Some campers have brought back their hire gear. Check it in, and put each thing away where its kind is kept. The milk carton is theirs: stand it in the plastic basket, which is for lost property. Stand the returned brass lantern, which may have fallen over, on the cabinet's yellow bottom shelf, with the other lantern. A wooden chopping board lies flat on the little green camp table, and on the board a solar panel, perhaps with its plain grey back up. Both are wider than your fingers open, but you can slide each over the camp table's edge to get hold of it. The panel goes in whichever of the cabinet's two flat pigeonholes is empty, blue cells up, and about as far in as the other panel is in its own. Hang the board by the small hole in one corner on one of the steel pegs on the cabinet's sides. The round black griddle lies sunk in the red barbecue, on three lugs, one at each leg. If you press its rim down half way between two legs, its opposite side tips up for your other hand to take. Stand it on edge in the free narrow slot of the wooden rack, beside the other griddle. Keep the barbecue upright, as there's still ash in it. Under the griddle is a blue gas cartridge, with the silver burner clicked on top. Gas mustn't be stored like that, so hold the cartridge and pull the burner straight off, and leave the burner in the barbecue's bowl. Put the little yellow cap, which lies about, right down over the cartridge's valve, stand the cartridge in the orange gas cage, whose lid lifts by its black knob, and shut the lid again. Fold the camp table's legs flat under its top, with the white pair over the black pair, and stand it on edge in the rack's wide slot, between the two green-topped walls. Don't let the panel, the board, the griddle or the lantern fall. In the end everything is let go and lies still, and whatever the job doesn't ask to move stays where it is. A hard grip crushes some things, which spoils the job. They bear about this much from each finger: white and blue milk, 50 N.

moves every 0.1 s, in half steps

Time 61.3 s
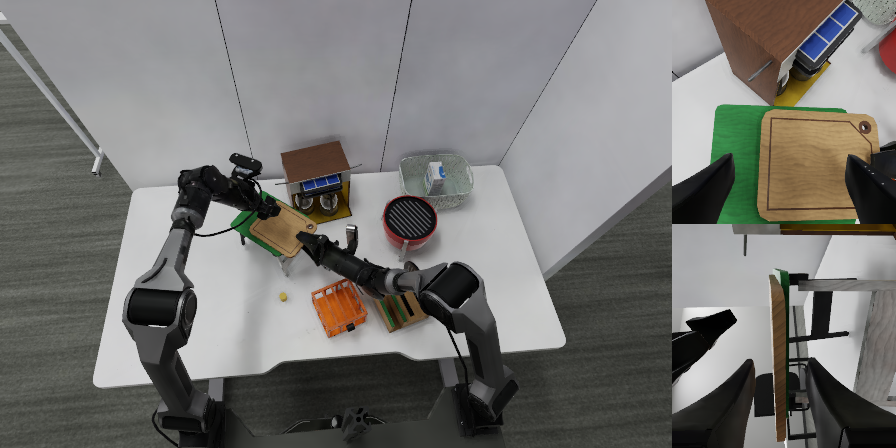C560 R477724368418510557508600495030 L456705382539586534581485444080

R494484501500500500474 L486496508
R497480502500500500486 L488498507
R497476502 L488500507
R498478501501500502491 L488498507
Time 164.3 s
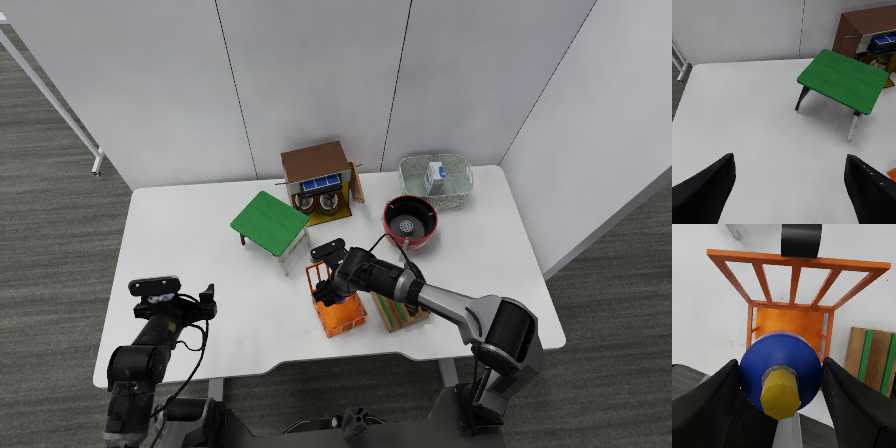C560 R500720333486596523589502546057 L426689321500562578600500500079

R509564511500520493490
R507556508500512493490
R506550506501506495490
R507550503501504495490
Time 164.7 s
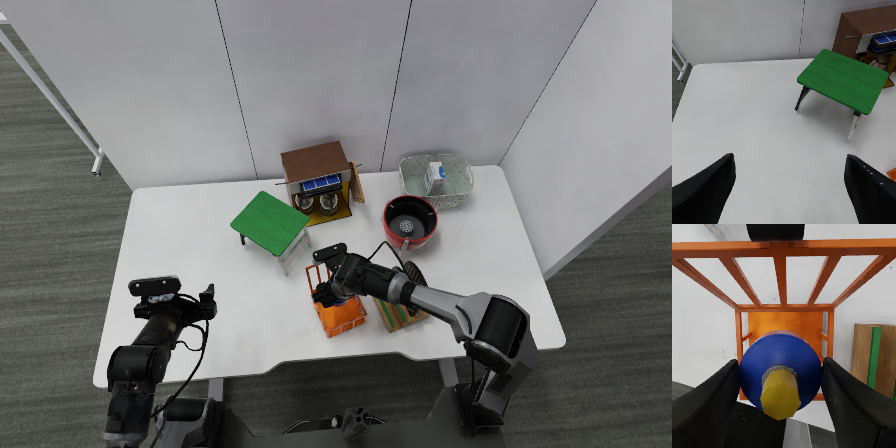C560 R500727334488596524592502540057 L426689321501562578600500500079

R507546503500502493490
R507542503500502493490
R507540500500500493490
R507540500501500495490
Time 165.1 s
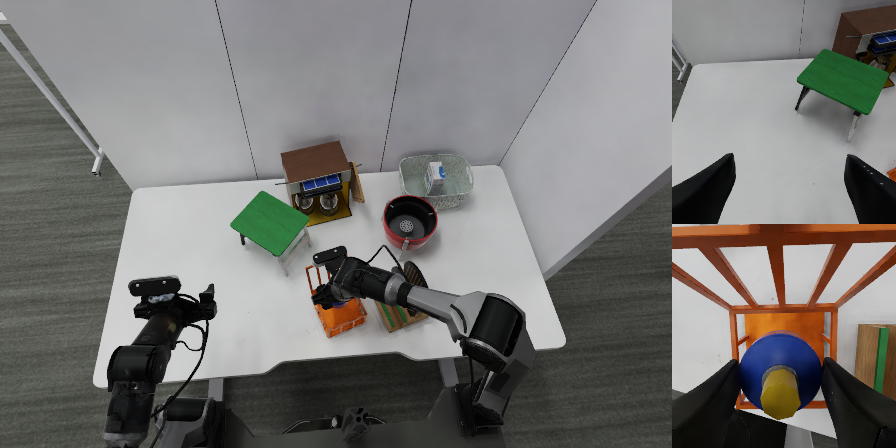C560 R500730334488596524592501539057 L426689321501562578600500500079

R507540500
R508534502500500493490
R508528502500500493490
R507524500500500493490
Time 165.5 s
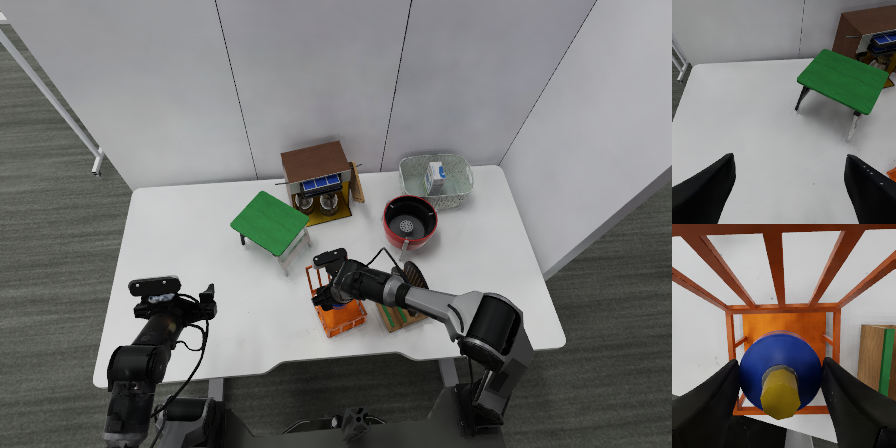C560 R500732334488596524592501539057 L426689321501562578600500500079

R507522500
R507522500
R507520500
R507518500
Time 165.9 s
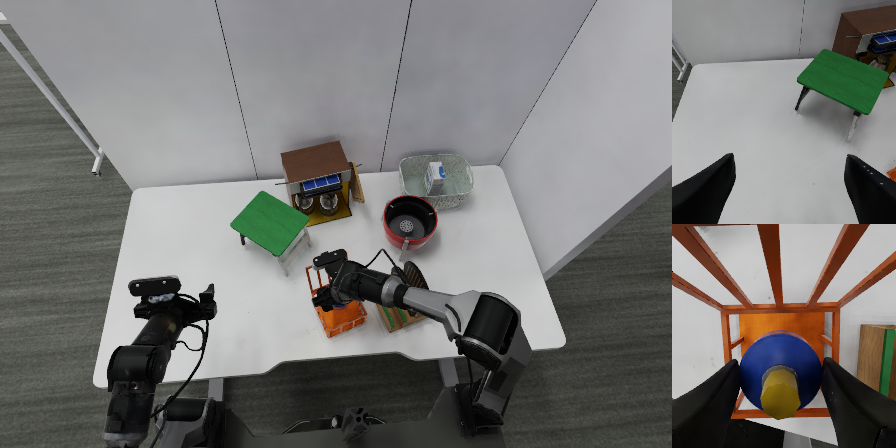C560 R501734334490596525592500539057 L426689321501562578600500500079

R504510500
R503506501
hold
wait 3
R499524498
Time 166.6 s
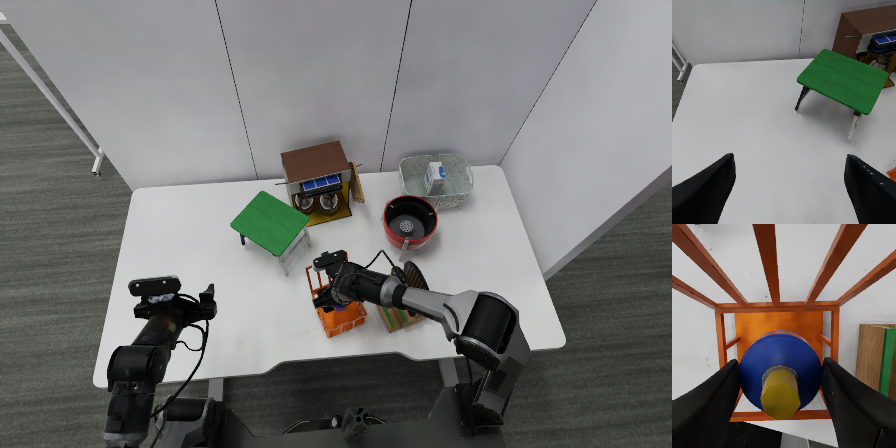C560 R501736334491596525592499539057 L426689321501562578600500500079

R496546498501498502490
R496540498
R496540500
R497536502
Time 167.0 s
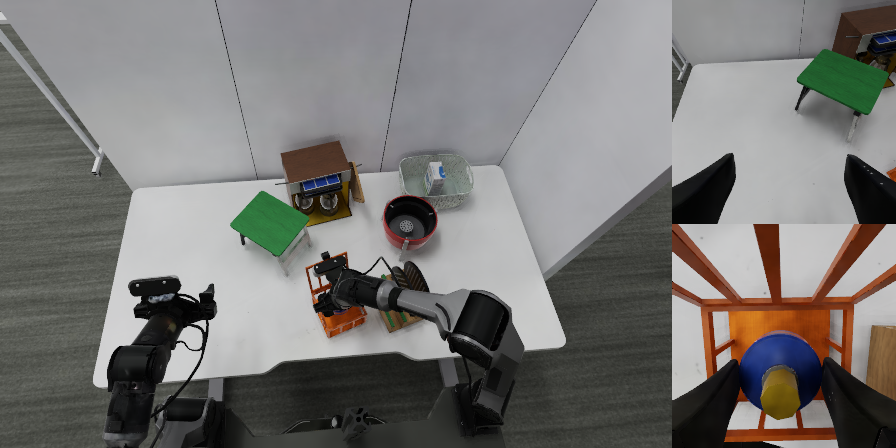C560 R501744334490596525592499540057 L426689321501562578600500500079

R497538502
R498528501
R498522501
R498520501
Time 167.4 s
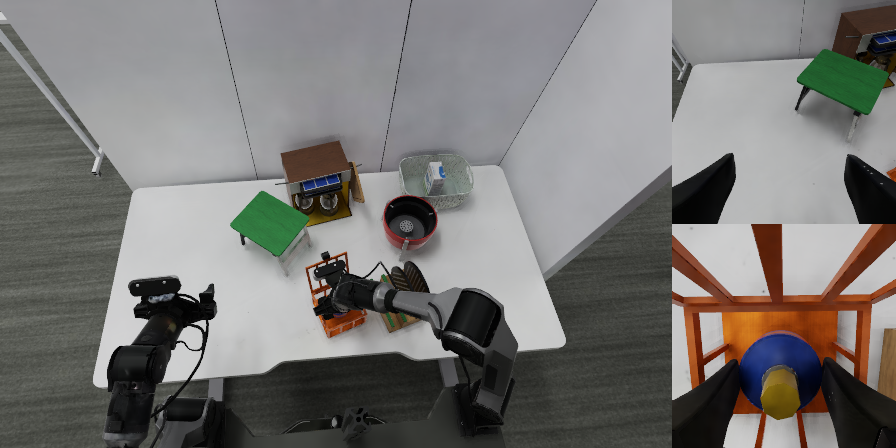C560 R501748334490596525592499540057 L426689321501562578600500500079

R498520501
R500516500
R501514502
R501514502
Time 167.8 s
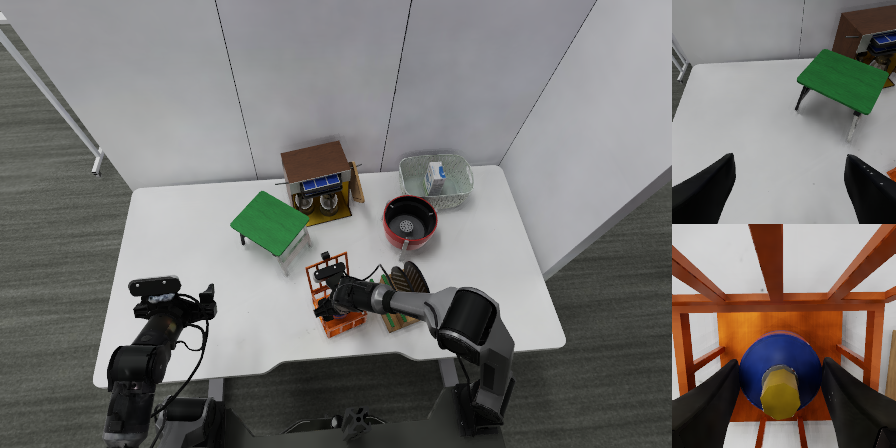C560 R501751334490596525592499540057 L426689321501562578600500500079

R501516502
R501512502
R500506500
hold
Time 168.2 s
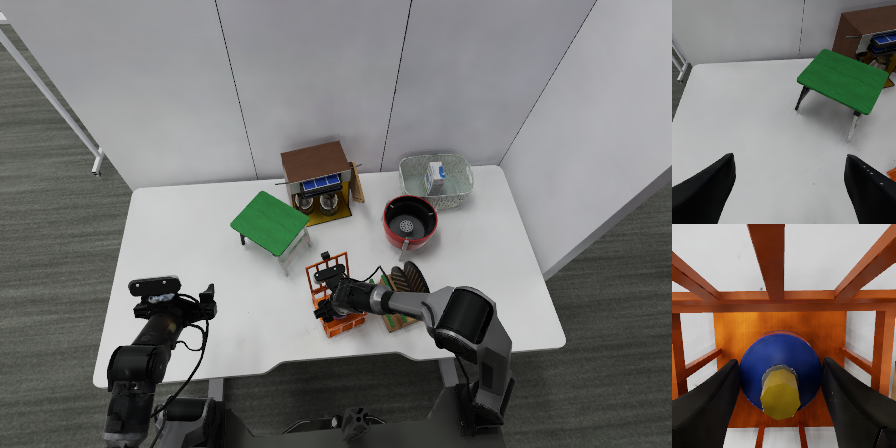C560 R501752334490596525592499540057 L426689321501562578600500500079

hold
hold
R501500502500502500514
R501500502500502500509
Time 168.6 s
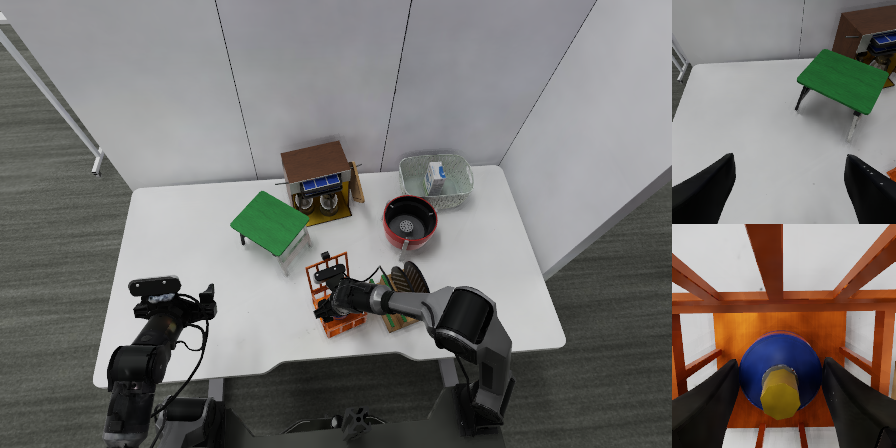C560 R501752334490596525592499539061 L426689321501562578600500500079

R501500502500500500506
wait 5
R499476498
R499450498
R501426497
